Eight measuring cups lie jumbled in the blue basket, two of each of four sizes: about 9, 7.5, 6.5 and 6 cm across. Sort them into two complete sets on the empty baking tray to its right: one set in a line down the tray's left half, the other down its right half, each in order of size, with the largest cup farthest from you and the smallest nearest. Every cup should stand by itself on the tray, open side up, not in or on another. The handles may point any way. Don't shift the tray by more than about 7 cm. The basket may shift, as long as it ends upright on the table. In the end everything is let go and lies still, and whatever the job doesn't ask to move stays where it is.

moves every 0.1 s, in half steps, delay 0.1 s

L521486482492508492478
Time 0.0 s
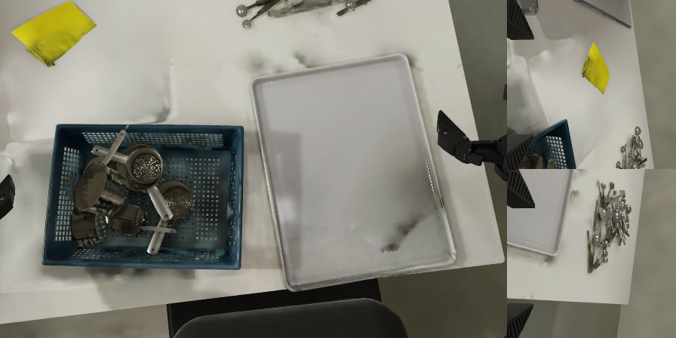C579 R574681317470558576593499537108e582668191 L379687290522558578596498474108e412668175

L540472462483516484478
L541464454483520484461
L543466455482520481470
L543468455482518481461
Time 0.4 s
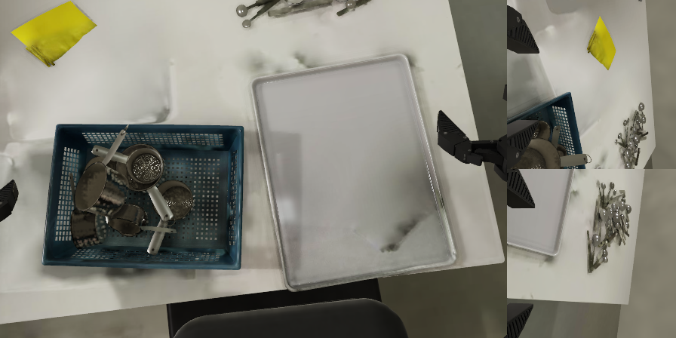C579 R574681317470558576593499537108e582668191 L387682283538562568592483463077e405664174

L541466456481518483473
L541468454482520481464
L543468455482520481475
L540472458481518483484
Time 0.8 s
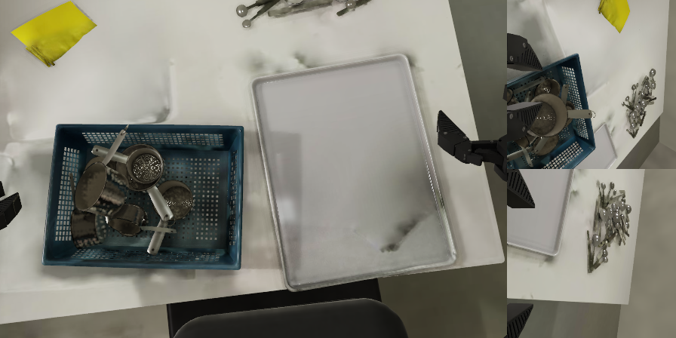C579 R574681317470558576593499537108e582668191 L397674273557563553582465454035e397657173

L533474464485514486494e462454487
L525480471488512489500e469454485
L521496482491508494500
L523504491495504497500
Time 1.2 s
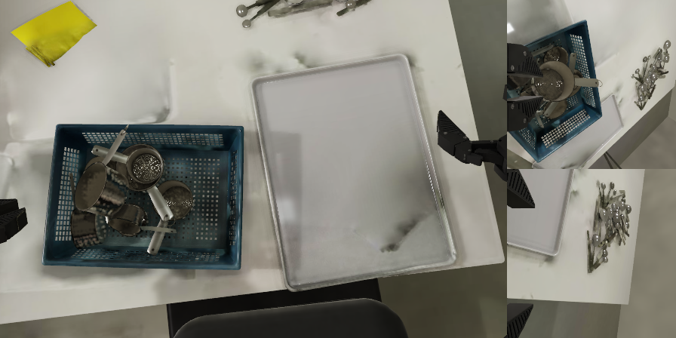C579 R574681317470558576593499537108e582668191 L404670267568562540573453450025e390650171

L524506495495504497500
L521504497497504497500e489482493
L517504498499504498500e487480493
L507504496496502499500
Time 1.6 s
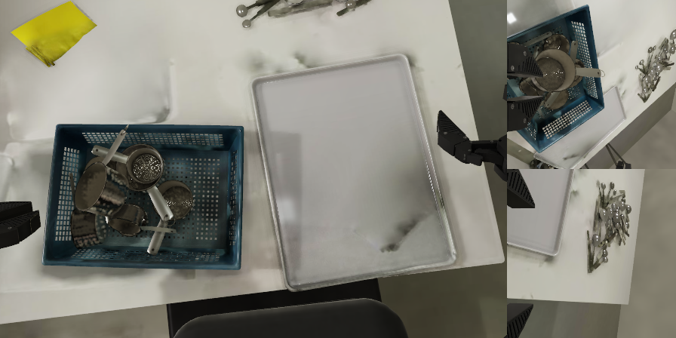C579 R574681317470558576593499537108e582668191 L409670266571561537570449449025e389648171

L509502498
L511502498499502498500
L513502499
L511502498499502498500
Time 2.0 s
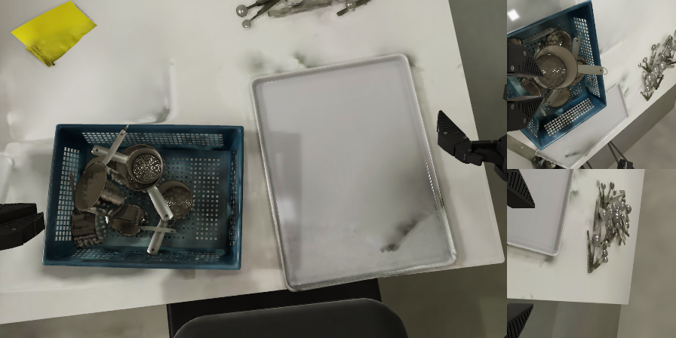C579 R574681317470558576593499537108e582668191 L411671266572561535569448450025e388647171

L506500499e493488496
Le493488496
L496502499
hold
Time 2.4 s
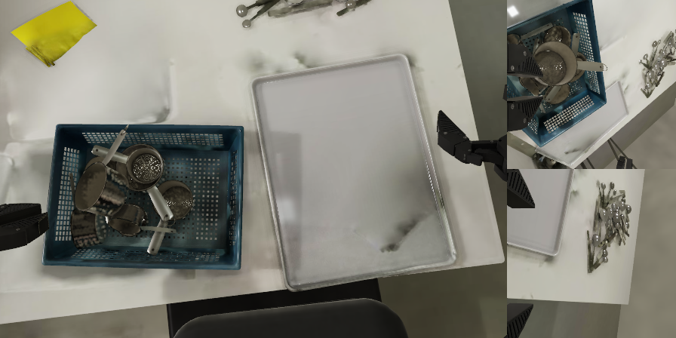C579 R574681317470558576593499537108e582668191 L412671265573560534568447449025e387645171

hold
L519516517492506506500
L538532531483512510500
L541524528486514507500
L542528524488510506500
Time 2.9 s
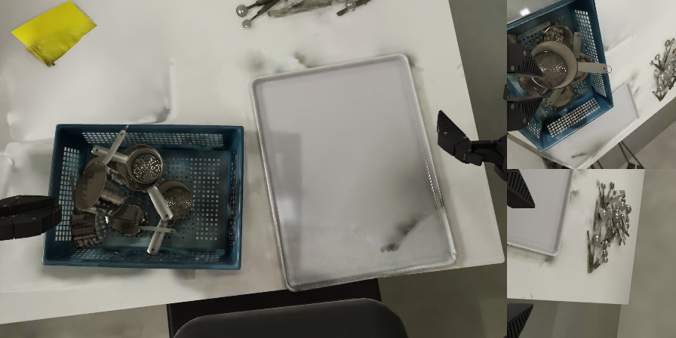C579 R574681317470558576593499537108e582668191 L416675269571566526568446450025e383644178

L548540525488508506500
L535526516493508503500e484492535
L532526512e494498515
L534538512
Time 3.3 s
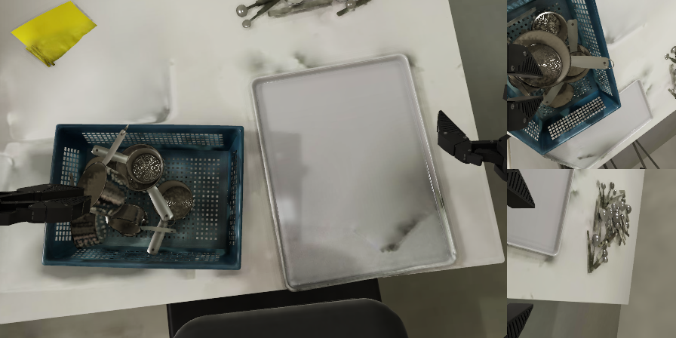C579 R574681317470558576593499537108e582668191 L424681273570569518567446450025e380644186

L539536507
L532524505
L518510504500500500475
L508502502500500500475e496494501
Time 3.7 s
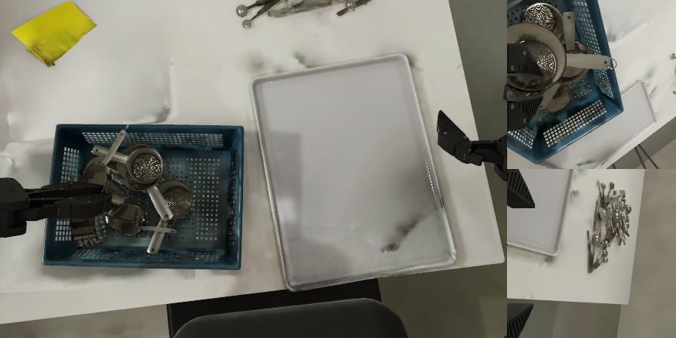C579 R574681317470558576593499537108e582668191 L429687275570569518567445450021e382647188

L502498500500500500484e492490498
L496502499500500500493
L498500500500500500493
L500500500500500500493
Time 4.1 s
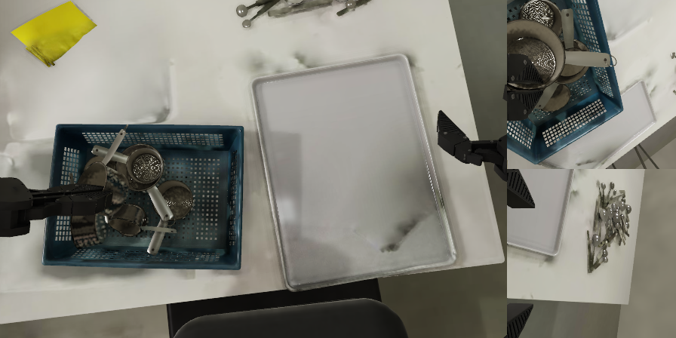C579 R574681317470558576593499537108e582668191 L430688275570569518567445450007e381647188

L500472500
L500446500
L497412505
L499394506e455428525
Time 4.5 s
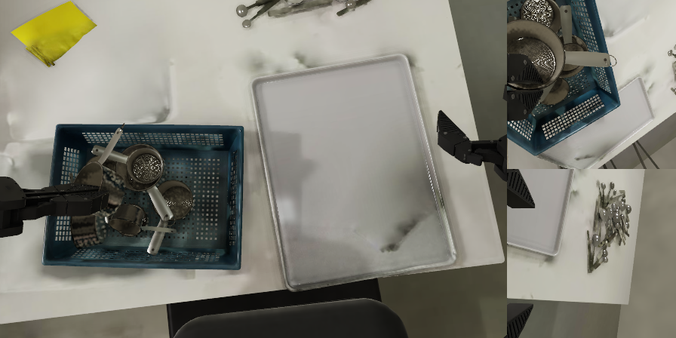C579 R574681317470558576593499537108e582668191 L431681274571569517566444450007e380645190

L491432510
L488476507
L498496500
hold
